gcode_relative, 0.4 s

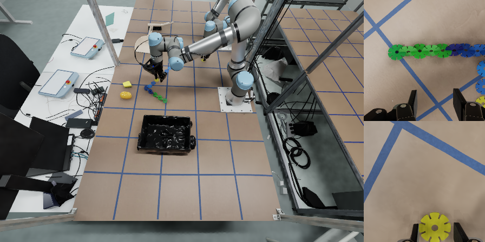R 226 -96 24, 0 0 -100, 50 -86 0, 43. L 596 333 175, 0 0 -100, 82 -57 0, 44. Camera 460 1130 1018, -3 -48 -88, -100 -1 5

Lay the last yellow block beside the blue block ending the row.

T1 G91 G1 X0.3 Y-0.2 Z-3.3 A0.0 B0.0 C0.1 S42.1
T2 G91 G1 X0.0 Y0.0 Z0.0 A0.0 B0.0 C0.0 S43.8
